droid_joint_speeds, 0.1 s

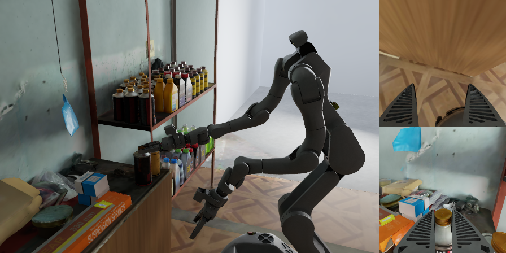R joints -34 -13 -32 -73 22 -2 -13, 765 -61 -54, 95 21 -21, 22 -98 0, 40. L joints 67 -1 1 -103 0 55 0, 447 216 -323, 51 -2 -86, -1 -100 2, 119. Base. Camera 282 1613 706, 12 -93 -34, -99 -13 0

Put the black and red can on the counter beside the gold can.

[0.01, 0.00, 0.00, -0.01, -0.01, 0.03, 0.02, 0.53, 0.00, 0.00, 0.00, 0.00, 0.00, 0.00, 0.00, 0.01, 0.000, 0.000, 0.00]
